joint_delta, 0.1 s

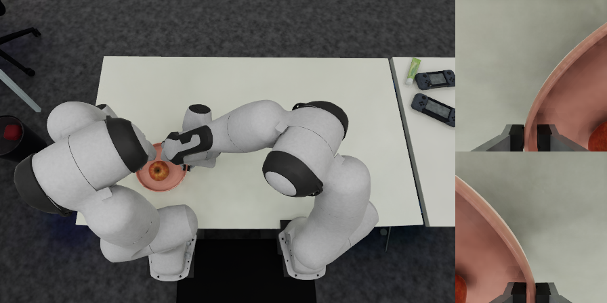R joints 33 24 21 -130 37 141 69, 249 194 79, -45 24 -86, -10 -97 -22, 7. L joints 16 6 12 -156 -2 132 72, 253 386 76, -43 -23 -87, 10 -97 21, 11. Camera -39 51 1126, 32 -1 -95, -1 -100 1

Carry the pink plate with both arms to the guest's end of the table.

R535575490585467499548493 L524560523553527496528489
